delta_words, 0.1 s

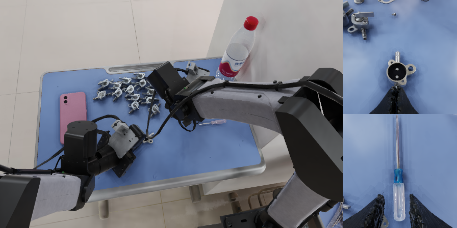R 106 606 352, 22 80 56, 94 -2 -35, 27. L -37 620 218, 63 56 53, 65 -1 -76, 4. Camera 634, 8 89 45, 100 -9 0

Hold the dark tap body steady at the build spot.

R right 0 tipaway 0 open 1 L right 0 tipaway 0 close 4
